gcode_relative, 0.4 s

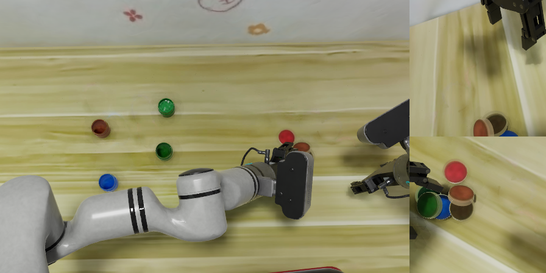R 232 -294 72, 8 4 -100, 42 -91 0, 64. L 269 -147 48, 19 -56 -80, -93 16 -33, 64. Camera 157 32 863, 23 -3 -97, -11 -99 0

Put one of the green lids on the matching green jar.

T2 G91 G1 X3.8 Y0.5 Z-8.9 A0.0 B0.1 C0.1 S56.6
